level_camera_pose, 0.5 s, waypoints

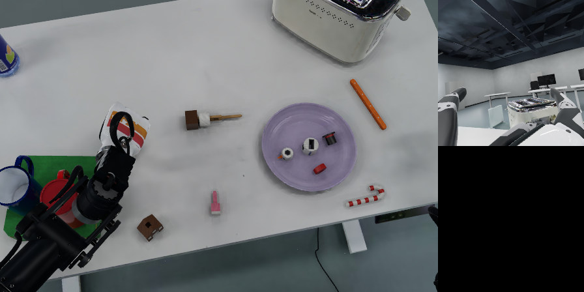R 417 699 397, -48 -52 70, 76 14 63, 105, tips -6 68 200, -8 195 211, -16 119 145, -37 124 145, -55 128 144. L -185 886 360, -27 96 10, 29 -2 96, 43, tips -16 112 185, -12 183 187, 1 134 131, 21 141 129, 39 150 128. Camera 948, 0 93 37, 100 0 0
R604675349452448570576514563105t500500500i500500500m500500500r500500500l500500500 L454722340473596510529498596043t500500500i500500500m500500500r500500500l500500500

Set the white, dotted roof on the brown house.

L451723342469594512528497596041
